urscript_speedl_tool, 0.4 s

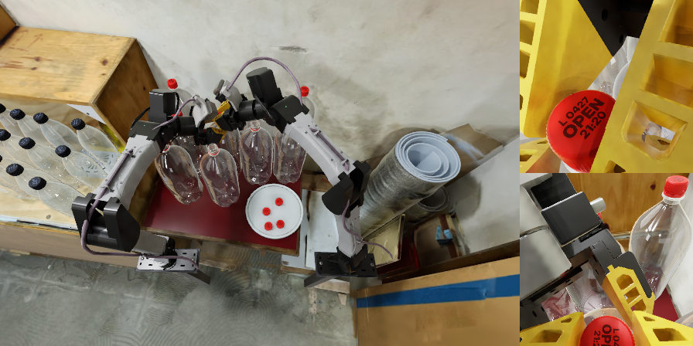R -119 567 513, -88 43 20, 23 2 97, 29. L -117 605 509, 85 38 36, 35 11 -93, 52. Camera 913, 1 87 49, 100 -1 0

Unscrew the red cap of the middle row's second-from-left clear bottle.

speedl(in_tool([-0.004, 0.005, 0.001, 0.17, -0.01, -0.06]), a=5) # right
rq_move(184) # right
speedl(in_tool([0.000, 0.000, 0.000, 0.00, 0.00, 0.00]), a=5) # left
rq_move(119) # left
